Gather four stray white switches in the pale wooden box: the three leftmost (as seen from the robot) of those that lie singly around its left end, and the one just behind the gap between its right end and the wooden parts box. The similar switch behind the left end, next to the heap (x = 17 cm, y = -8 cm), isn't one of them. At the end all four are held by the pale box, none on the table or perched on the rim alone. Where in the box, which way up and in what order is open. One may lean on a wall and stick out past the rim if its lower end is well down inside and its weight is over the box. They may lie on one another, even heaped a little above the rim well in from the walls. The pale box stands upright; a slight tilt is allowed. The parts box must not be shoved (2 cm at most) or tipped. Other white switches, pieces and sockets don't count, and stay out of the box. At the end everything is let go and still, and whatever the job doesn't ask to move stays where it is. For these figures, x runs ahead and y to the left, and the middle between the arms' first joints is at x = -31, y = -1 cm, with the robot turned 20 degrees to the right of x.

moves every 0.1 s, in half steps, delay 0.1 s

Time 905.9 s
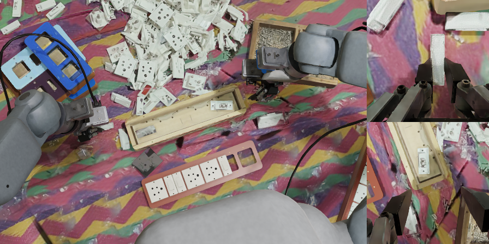C579 R542831336467594499499501600062e627700300 L450855315532594507524499403014e401731241

L546458500
L520484501
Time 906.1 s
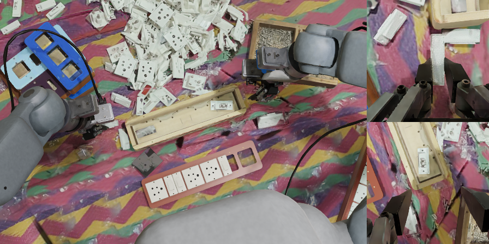C579 R542831336467594499499501600062e627700300 L455850315533594508523500403014e399730240

hold
hold
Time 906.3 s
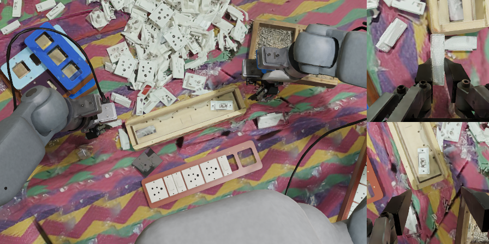C579 R542831336467594499499501600062e627700300 L456848316533594508523500403014e399730240

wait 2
L527498501
L553500502500496500490
L576500504
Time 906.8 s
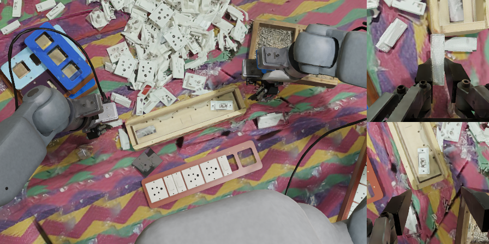C579 R542831336467594499499501600062e627700300 L460849316532594508525500403014e400731241

L574498502501496498490
L569498504
